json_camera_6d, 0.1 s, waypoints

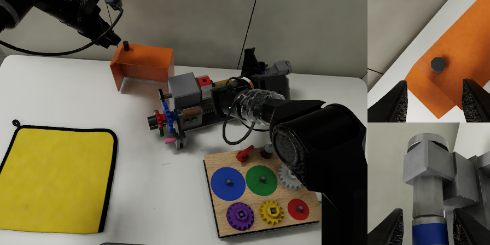R 219 -132 764, 58 -37 73, 19 93 32, 38. L -181 -219 699, 46 12 88, 59 70 -40, 39. Camera 708, 0 -51 -86
{"right": {"position": [0.219, -0.132, 0.764], "rotation": [0.793, 0.050, -0.607, 0.188, 0.927, 0.323], "gripper": 0.038}, "left": {"position": [-0.181, -0.219, 0.699], "rotation": [0.665, -0.702, -0.252, 0.588, 0.702, -0.403], "gripper": 0.039}}

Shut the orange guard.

{"right": {"position": [0.215, -0.131, 0.766], "rotation": [0.799, 0.044, -0.600, 0.191, 0.927, 0.323], "gripper": 0.039}, "left": {"position": [-0.181, -0.220, 0.699], "rotation": [0.661, -0.703, -0.261, 0.591, 0.703, -0.396], "gripper": 0.039}}
